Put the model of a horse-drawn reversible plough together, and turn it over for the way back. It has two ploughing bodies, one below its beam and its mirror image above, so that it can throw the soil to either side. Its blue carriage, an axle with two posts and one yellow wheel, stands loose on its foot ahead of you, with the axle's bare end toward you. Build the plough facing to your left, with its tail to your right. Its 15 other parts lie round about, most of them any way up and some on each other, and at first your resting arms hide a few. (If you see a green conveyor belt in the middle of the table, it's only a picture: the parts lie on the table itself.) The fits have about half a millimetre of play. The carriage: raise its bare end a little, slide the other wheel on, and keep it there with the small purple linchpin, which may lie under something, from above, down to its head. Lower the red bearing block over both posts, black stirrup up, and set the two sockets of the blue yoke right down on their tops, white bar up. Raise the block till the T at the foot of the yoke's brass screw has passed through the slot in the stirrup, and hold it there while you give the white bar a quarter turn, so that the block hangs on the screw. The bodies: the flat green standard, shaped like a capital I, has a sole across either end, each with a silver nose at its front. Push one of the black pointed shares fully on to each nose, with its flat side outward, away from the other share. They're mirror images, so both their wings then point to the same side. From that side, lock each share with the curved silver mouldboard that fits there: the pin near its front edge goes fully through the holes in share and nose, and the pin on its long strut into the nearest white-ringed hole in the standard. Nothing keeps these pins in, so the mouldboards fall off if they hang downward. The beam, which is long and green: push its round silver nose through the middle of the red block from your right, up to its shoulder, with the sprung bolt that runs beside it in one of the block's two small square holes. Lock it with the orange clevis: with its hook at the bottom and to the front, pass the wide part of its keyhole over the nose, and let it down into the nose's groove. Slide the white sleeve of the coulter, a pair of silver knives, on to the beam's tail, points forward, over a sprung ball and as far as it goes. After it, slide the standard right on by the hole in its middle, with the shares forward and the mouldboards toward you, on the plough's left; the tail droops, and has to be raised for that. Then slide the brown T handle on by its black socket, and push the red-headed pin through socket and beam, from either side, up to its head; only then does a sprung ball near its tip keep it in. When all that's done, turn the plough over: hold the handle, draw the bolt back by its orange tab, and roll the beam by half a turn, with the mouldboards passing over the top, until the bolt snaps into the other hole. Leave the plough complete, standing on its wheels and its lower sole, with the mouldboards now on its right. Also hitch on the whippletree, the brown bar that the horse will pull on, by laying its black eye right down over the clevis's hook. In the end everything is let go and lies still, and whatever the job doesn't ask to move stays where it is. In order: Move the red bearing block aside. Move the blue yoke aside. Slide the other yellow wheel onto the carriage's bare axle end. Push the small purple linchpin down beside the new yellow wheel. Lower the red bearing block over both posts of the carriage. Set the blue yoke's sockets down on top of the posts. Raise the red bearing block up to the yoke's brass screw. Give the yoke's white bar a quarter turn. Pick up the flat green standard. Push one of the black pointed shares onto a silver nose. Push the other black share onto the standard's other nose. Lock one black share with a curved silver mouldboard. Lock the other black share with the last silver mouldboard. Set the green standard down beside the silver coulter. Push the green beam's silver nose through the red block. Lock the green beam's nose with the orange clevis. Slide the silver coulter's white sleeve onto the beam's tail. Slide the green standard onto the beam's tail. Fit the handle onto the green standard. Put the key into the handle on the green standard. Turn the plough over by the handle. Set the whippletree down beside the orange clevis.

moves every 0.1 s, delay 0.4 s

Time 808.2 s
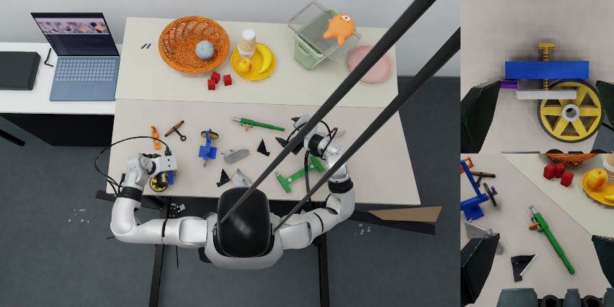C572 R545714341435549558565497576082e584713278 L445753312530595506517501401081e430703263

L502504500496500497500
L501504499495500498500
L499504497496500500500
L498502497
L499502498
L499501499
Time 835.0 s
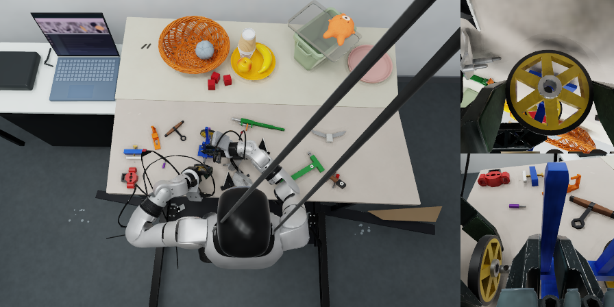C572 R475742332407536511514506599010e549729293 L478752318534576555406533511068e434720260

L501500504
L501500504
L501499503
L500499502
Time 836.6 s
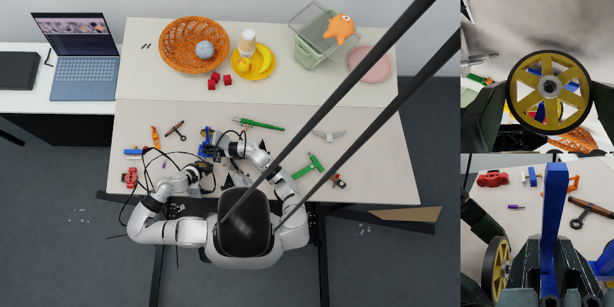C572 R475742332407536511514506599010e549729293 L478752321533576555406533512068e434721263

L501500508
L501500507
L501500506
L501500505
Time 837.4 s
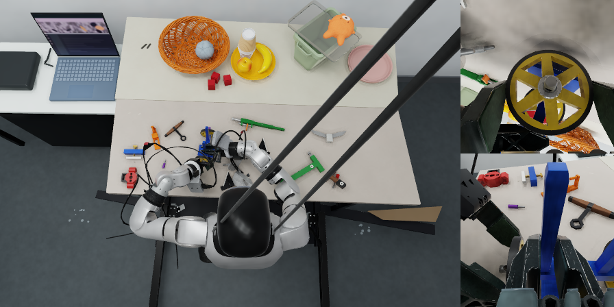C572 R475742332407536511514506599010e549729293 L479752325534577555406533511068e435722268

hold
hold
hold
hold
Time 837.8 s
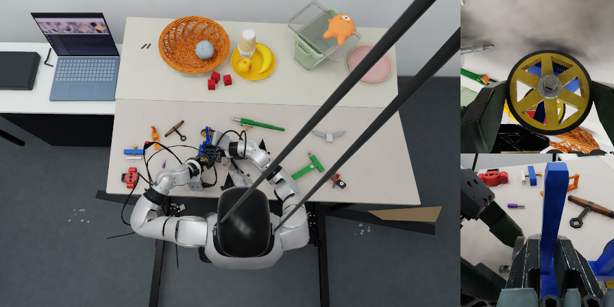C572 R475742332407536511515506599010e549729293 L479752326534577555406533511068e436722269

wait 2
L500499501500500500515
L500499501500500500515
L500499501500500500513
L499502498
L500501498
L500501498
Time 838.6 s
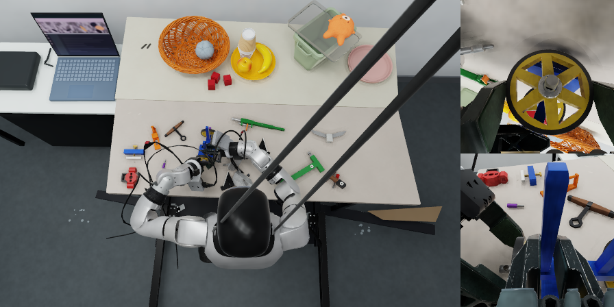C572 R475742332407536511514506599010e549729293 L479752327534576555406533511074e436722269

hold
L499499498
L498498497
R500503499503500499491 L496491493
R500506497507501498491 L494484490
R500505497506500498491 L493480488
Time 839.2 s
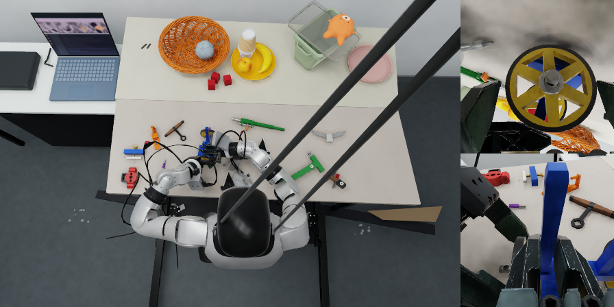C572 R475742332407536511514506599010e549729293 L479752327533576555406533511081e436722269

R500503499504500499491 L493478488
L497484493
R501501501 L499490499
R502501502 L501495502
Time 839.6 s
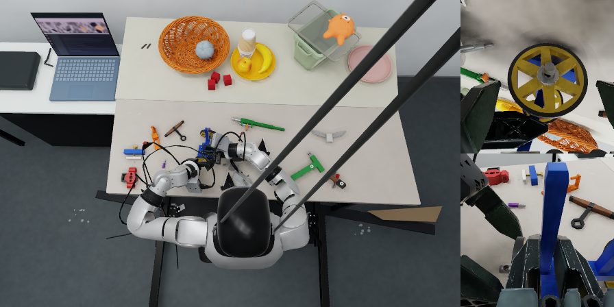C572 R475743331407536512514502599010e549730292 L477750324533578554406532511081e434719267

R502501502 L500497501
L500498501
L500498501
hold
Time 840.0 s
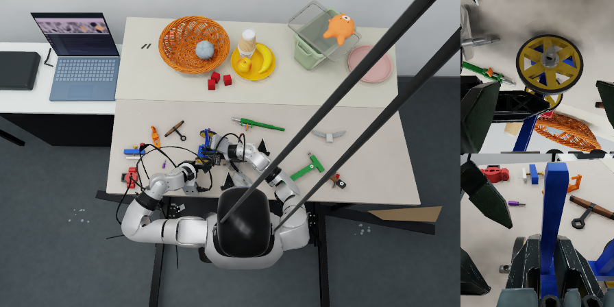C572 R474743331408536513514500599010e549730292 L476746321533577554406533512081e432716264

hold
L491485489499498497500
L482470478498495494500
L479471481496487485500
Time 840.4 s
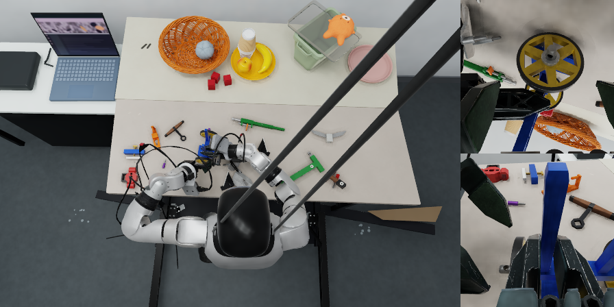C572 R475743331408536513514500599010e549730292 L476745321534577555406533511081e432715263

L482477492496480476500
L481490500494475472500
L479498501491473472500
L480503503491472471500
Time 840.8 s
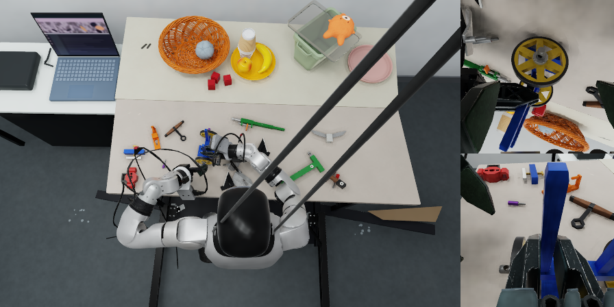C572 R475743331408536513514500599010e549730292 L471741316534578553407537504081e431713258

L482506502490472471500
L482508503490473470500
L482509503489473471500
L483510503489473470500
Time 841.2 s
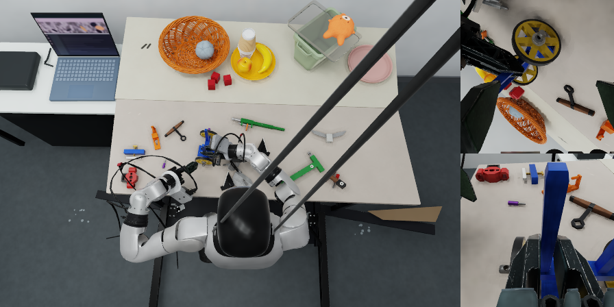C572 R475743331408536513514500599010e549730292 L465738314541570559427564476081e433717248

L484511502488473470500
L484512502488473470500
L484513502488473470500
L484514502488473469500
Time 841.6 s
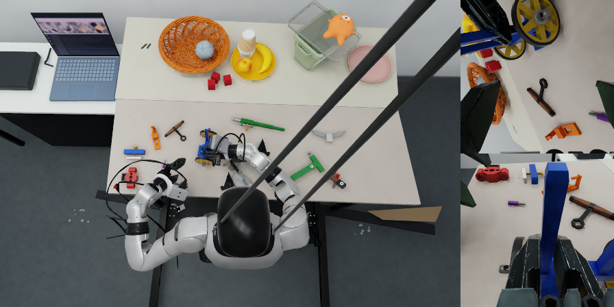C572 R475743331408536513514500599010e549730292 L459740315544561566465579450081e437722242

L484514502488474469500
L484514501488474470500
L484513501488474470500
L484513501488473470500
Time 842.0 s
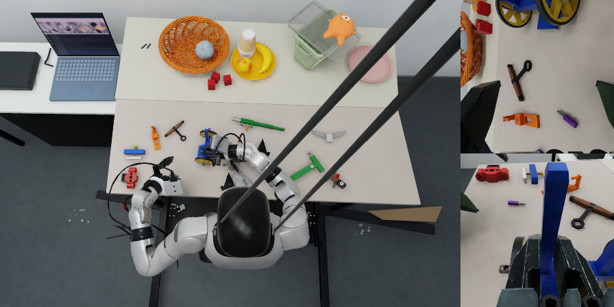C572 R475743331408536513514500599010e549730292 L453744317541554574513577437081e442726238

L485512502489473470500
L485512502489473470500
L485512502489473470500
L485512501489474470500
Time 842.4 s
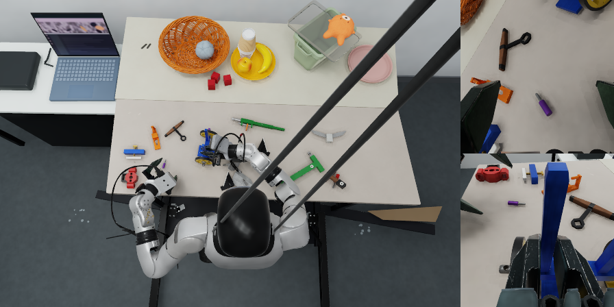C572 R475743331408536513514500599010e549730292 L447748318535549580558555440081e445729237

L484513500488474471500
L490510499492483481500
L496506498495492491500
L500503498498498498500
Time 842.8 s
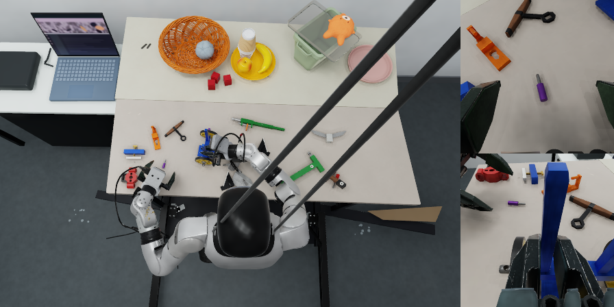C572 R475743331408536513514500599010e549730292 L441751319525548584589522461081e448733238

L501501499
hold
L502500499
hold
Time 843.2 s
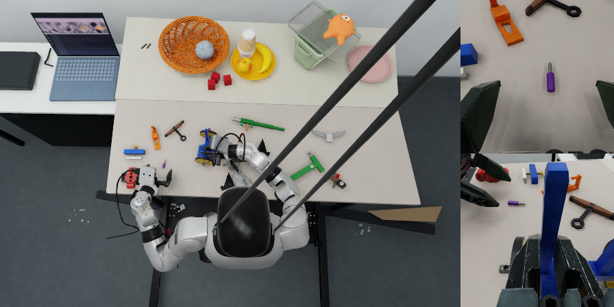C572 R475743331408536513514500599010e549730292 L438754319519549585598499478081e449735241

hold
hold
hold
L502503501500501500460
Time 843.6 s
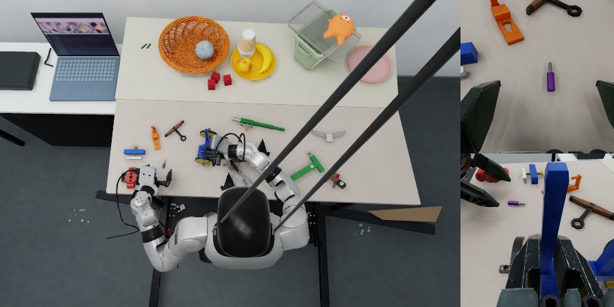C572 R475743331408536513514500599010e549730292 L438754319519550585598499478081e449735241

L503505503500501500460
L502505503500501500460
L501506504500500500476
L501506504500500501488
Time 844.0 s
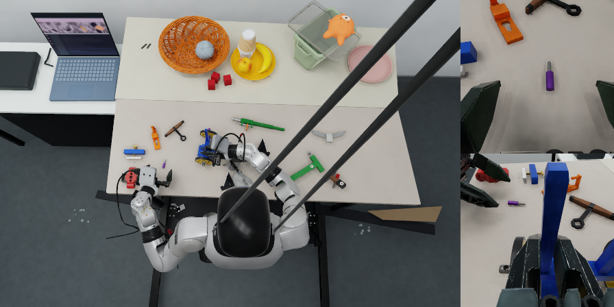C572 R475743331408536513514500599010e549730292 L438754319519550585598499478081e449735241

L501506504
L501506503
L500507504
L500508504
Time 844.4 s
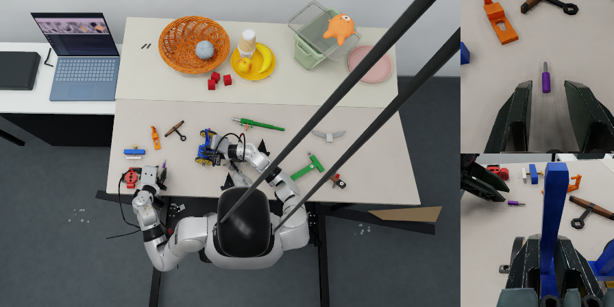C572 R475743331408536513514500599010e549730292 L439755320520549585597499477026e450736241

L500508504
L501508504
L500508505
L500506503500500500476
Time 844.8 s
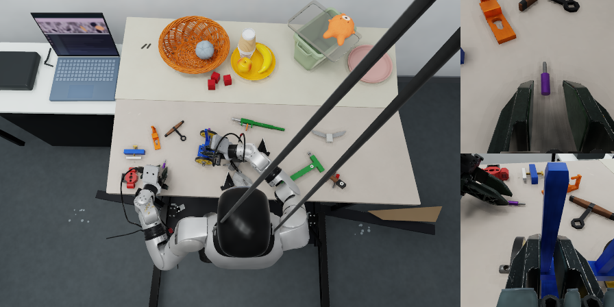C572 R475743331408536513514500599010e549730292 L440757321520550584597500477024e450736242

L500503502500500500476
L500502500499500500489
L499502500499500500494
L499502500499500500494
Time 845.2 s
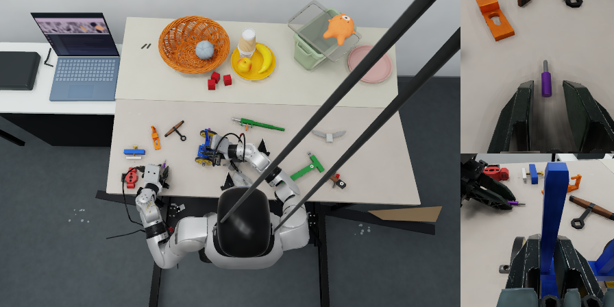C572 R475743331408536513514500599010e549730292 L440759323520549585597500477018e451737243

L499502500499500500494
L499502500
L499502499
L499502499
hold
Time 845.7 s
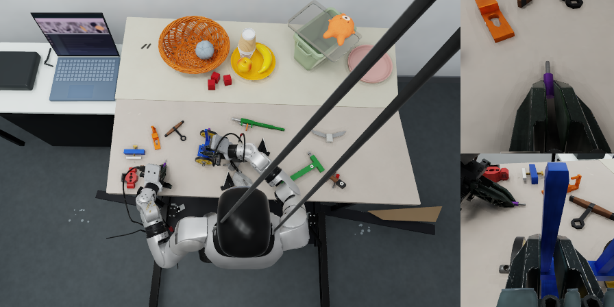C572 R475743331408536513514500599010e549730292 L440759323520549585597500477007e451737243

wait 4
L501487499501501502494
L503473499504503504494
L508467500513509513494
L514466504522516521494
L517471504527520526494
L520474504528522527494
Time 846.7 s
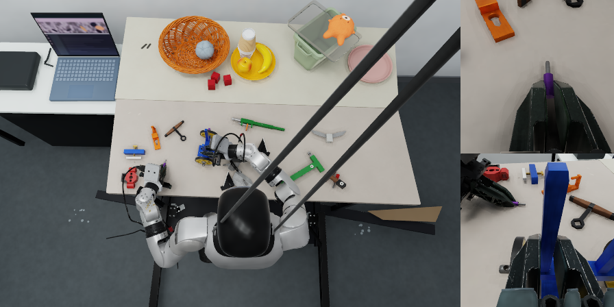C572 R475743331408536513514500599010e549730292 L440759323521550584597500476007e450737244

L520477502528522527494
L521479501527523528494
L520481500526523528494
L520482500526523527494
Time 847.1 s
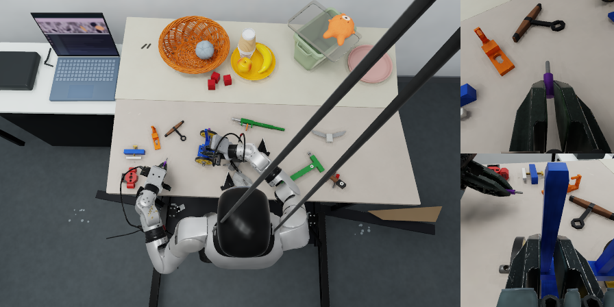C572 R475743331408536513514500599010e549730292 L443751322523538589589529464007e451735239

L520483499526523527494
L520485498526523527494
L519486496525523527494
L518488496524523527494
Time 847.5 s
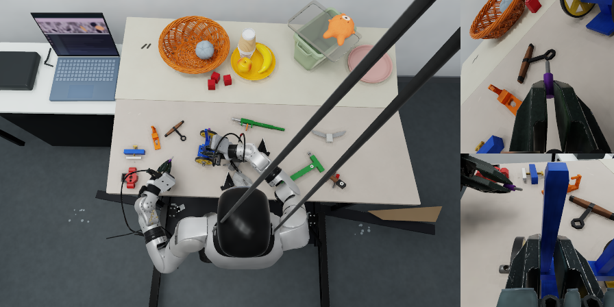C572 R475743331408536513514500599010e549730292 L449746323536523590563566458007e451736241

L518489495523523527494
L518491495522523528494
L517492494521523529494
L516493494520523529494
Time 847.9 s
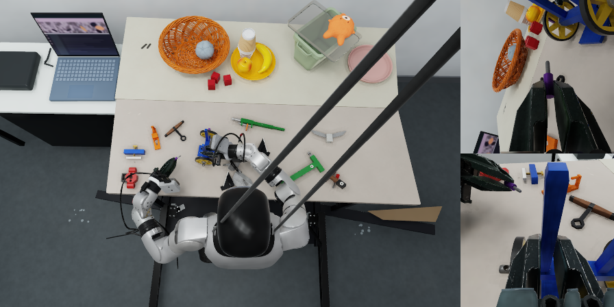C572 R475743331408536513514500599010e549730292 L455742324554514583526591468007e448736248

L516495493518522530493
L516498494516522533493
L519497496516523532493
L518496497515522533493
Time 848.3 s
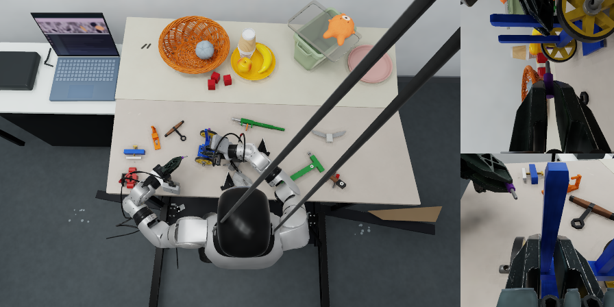C572 R475743331408536513514500599010e549730292 L460739324570515570488599491007e445735259

L518498496513521534493
L518497497513520534493e483473506
L518498498511519534493e484470508
L520498498510518534493
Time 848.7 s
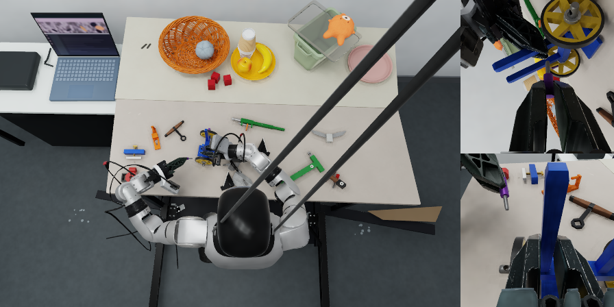C572 R475743331408536513514500599010e549730292 L465738322577532556452586516007e439729263

L522499498508517534493
L519501496506515536493e493463522
L517506493503514537494e494454522
L518510493502512536493
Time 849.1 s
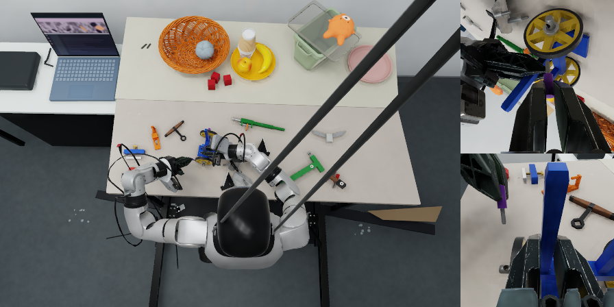C572 R475743331408536513514500599010e549730292 L468738322569556546428559536007e435722265

L516520492500509524493
L509530490497505515493
L502522493497502506493
R498500499 L498517493496502505493
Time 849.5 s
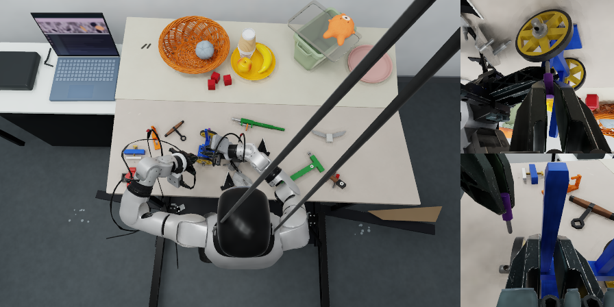C572 R475743331408536513514500599010e549730292 L474737324542580543418513556007e432709274

R498500498 L495516490494502505493e500499499
R499500499 L495516489493502505493
R499500498 L494516488493502505493
R499501499 L494515488493502504493
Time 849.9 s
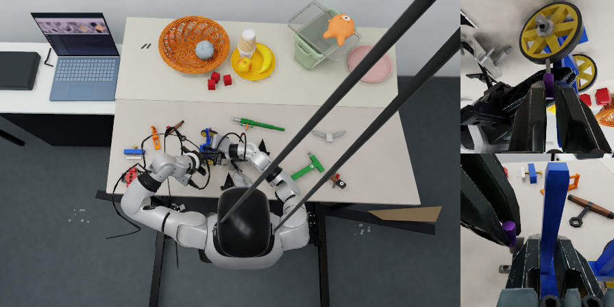C572 R475743332408536513514500599010e550730292 L479739325534582546420499560008e434705279

L494515488493502504493
L494515488493502505493
L494515488493502505493
L494515488493502505493
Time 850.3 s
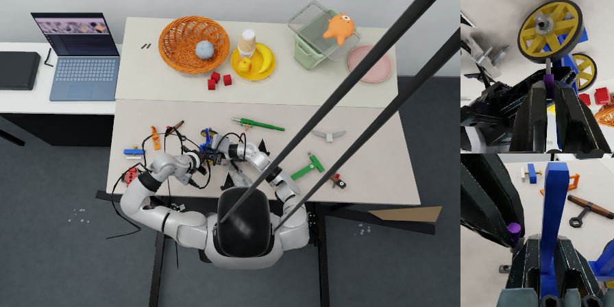C572 R475743332408536514514500599010e549730292 L479739325533582546420499560007e434704279

L495515487493502504493
L495515487493502504493
L495517486492502504493
L496520485492501504493
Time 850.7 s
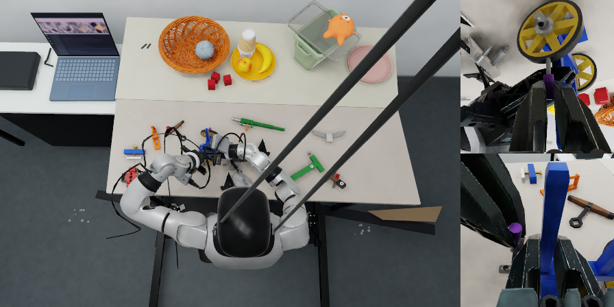C572 R475743332408536514514500599010e549730292 L479739326533582547420499560007e434704279

L496522484491501503493
L496522484491501503493
L495520484491502504493
L495519483491503505493
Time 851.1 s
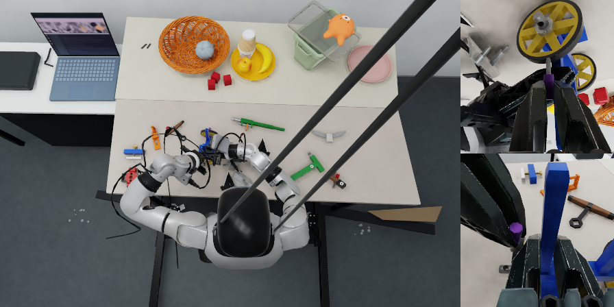C572 R475743332408536514514500599010e549730292 L479739326533582547420498559007e433704279

L495518483491503505493
L496518483491503504493
L495518484491503504493
L495518484491503505493
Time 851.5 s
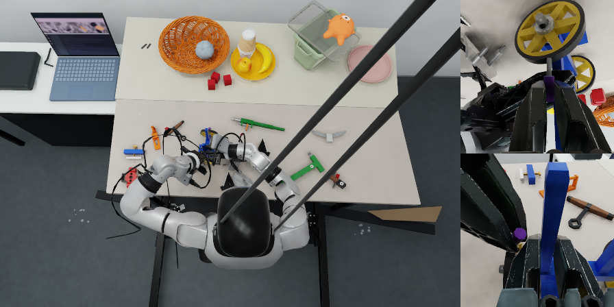C572 R475743332408536514515499599010e549730292 L479740326533581548418499557008e433705278

L496517483491504505493
L495518483491502505493
L495518484491500504493
L495518484491500504493
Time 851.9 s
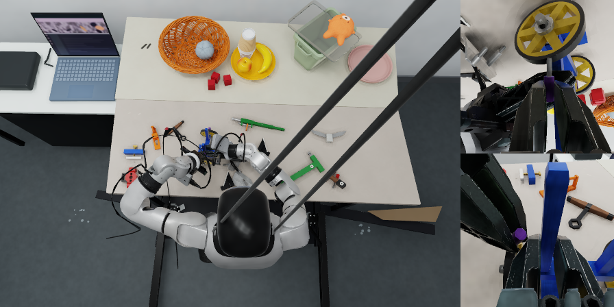C572 R475743332408536514515499599010e549730292 L479740326533581549418499557007e433705278

L495518484491501504493
R500500502 L499507491496502501494
L498507491496502502494
L498506491496502502494
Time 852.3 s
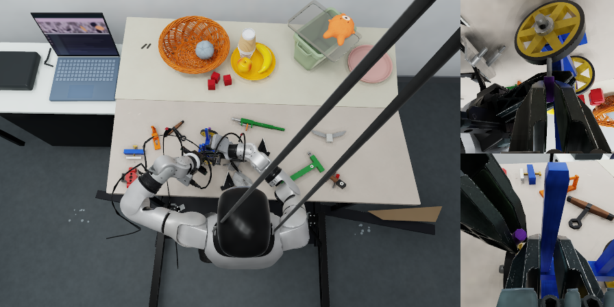C572 R475743331408536513514499599010e549730292 L478742325531583547417499556007e433705278

L498507490495502502494
L498507491495502502493
L499507491495503502493
L499506490495502502493
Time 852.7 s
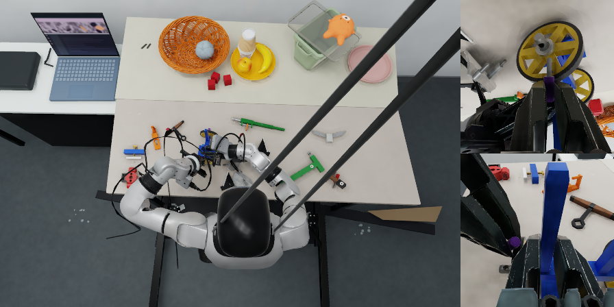C572 R475743331408536513513500599010e549730292 L478744324530584546417499555007e433706277

L500504489495500501493
L501504489495500501493
L501504490495502500493
L502505491496503500493
L502504491496503500493
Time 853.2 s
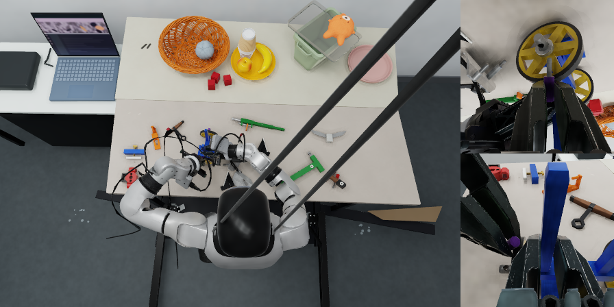C572 R475743331408536513514500599010e549730292 L477744324529584546417499555007e433706277

L502504491496503501493
L502505491496503501493
L502505491496503500493
L502504491496503500493
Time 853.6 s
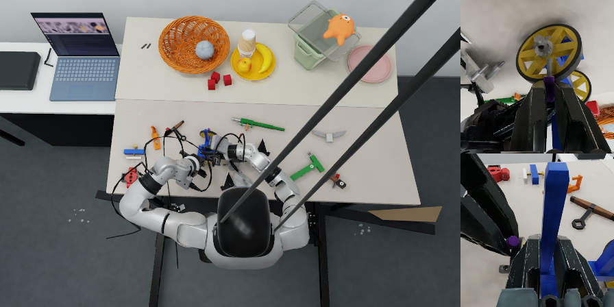C572 R474743331407536513513500599010e549730292 L477744323528584546415499553007e433705277

L502504491496503500493
L502505491495504501493
L502505491495504501493
L502505491499503498493
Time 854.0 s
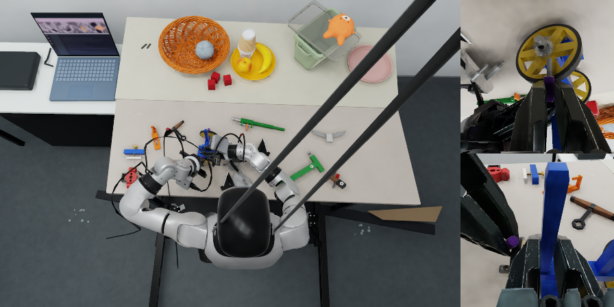C572 R474743331407536513514500599010e549730292 L477744323527584546415499553007e433705277

L502505492504502495493
L503503494508503493493
L503502494509504494493
L503502494509503494494
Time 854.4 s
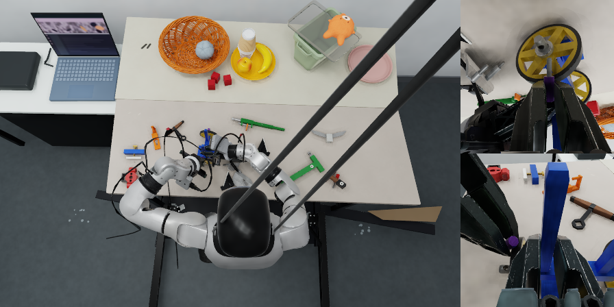C572 R474743331407536513514500599010e549730292 L477744323528584546415499553007e433705276

L503502494509503494493
L503502495509503494493
L503503495509503494494
L503503495509502494494
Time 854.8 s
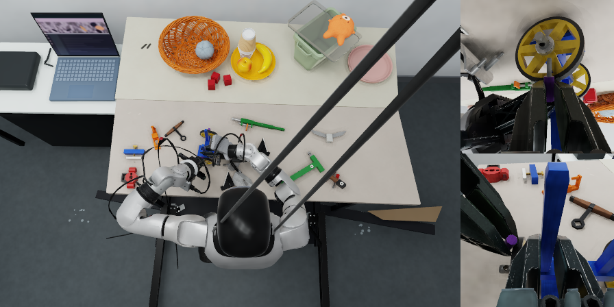C572 R474743331408536513514500599010e549730292 L477744324533577555415500552007e431707270

L503503495509502494494
L502503495509502495493
L502504495509502495494e498491484
L502504495504502497494e496485493
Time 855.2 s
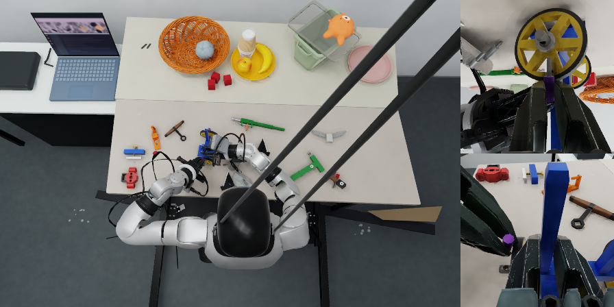C572 R475743331408536513514500599010e549730292 L478744324539565565415499552007e430711262

L502504496
hold
L501496502
L500498501
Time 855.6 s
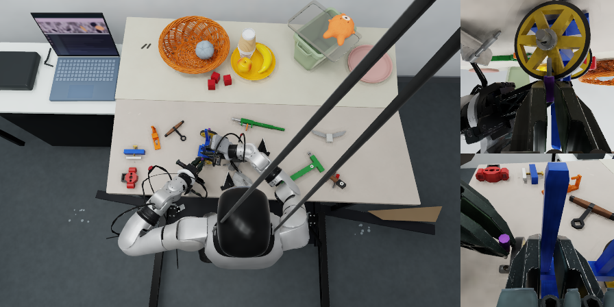C572 R475743331408536513514500599010e549730292 L478743324544552574414499552007e431714254

L500498501
L500498501
hold
hold
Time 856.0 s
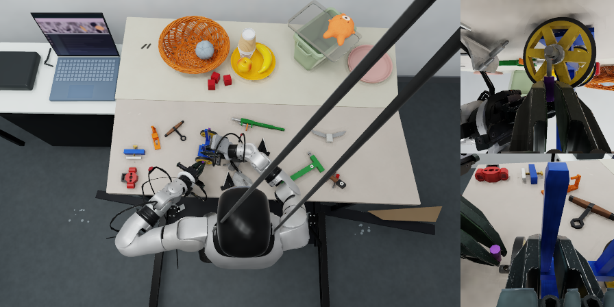C572 R475743331408536513514500599010e549730292 L478746321546553572416500554007e431711253

hold
hold
L501501502
L502502504501500500494
L501504503
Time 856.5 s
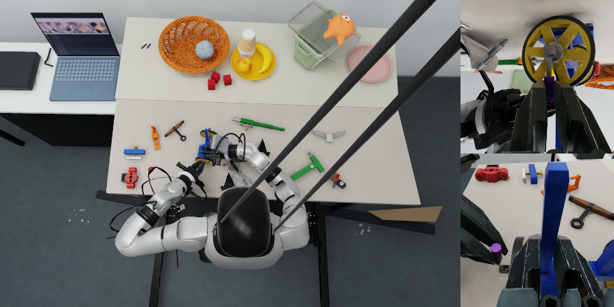C572 R475743331408536513514500599010e549730292 L478746322545553572415500553007e431711253

L499506501
L498505501e497489505
L498504501
L499504500
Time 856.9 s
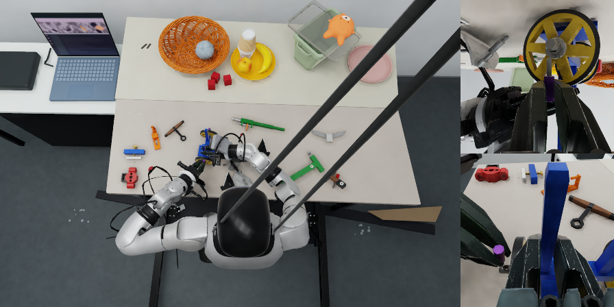C572 R475743331408536513514500599010e549730292 L479745322546552572416501554007e431712254

L499505500
L499505500
L498505500
L497504500
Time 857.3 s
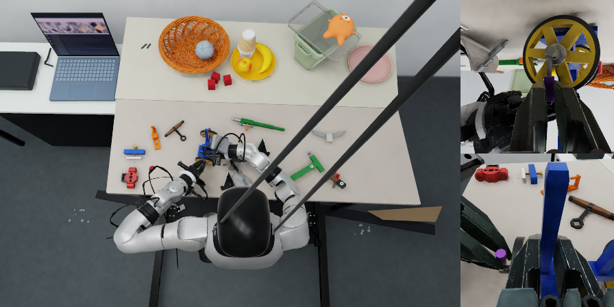C572 R475743331408536513514500599010e549730292 L479746323546552572416500554007e430709256

L496503500
L496503500
L496503500
L497503501
